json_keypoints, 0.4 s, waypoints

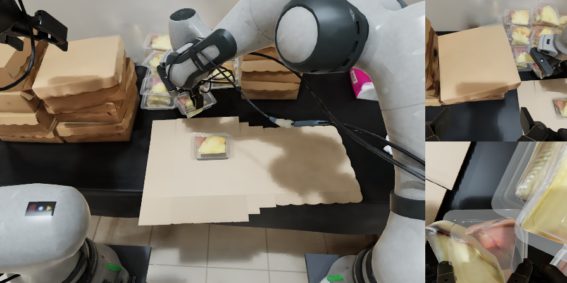R 586 121 16, 6 2 -100, 88 48 6, 63. L 353 367 412, 50 1 -87, 0 -100 -1, 89. Camera -101 -5 724, 59 5 -81, 5 -100 -3
{"right": {"points": [579.4, 119.1, 135.9, 549.7, 101.2, 13.7, 622.8, 141.1, 18.5]}, "left": {"points": [293.9, 365.8, 516.2, 353.3, 312.6, 411.2, 353.4, 421.8, 412.8]}}

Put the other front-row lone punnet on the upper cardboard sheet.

{"right": {"points": [582.3, 122.7, 134.9, 569.8, 115.5, 13.8, 607.3, 136.3, 16.3]}}
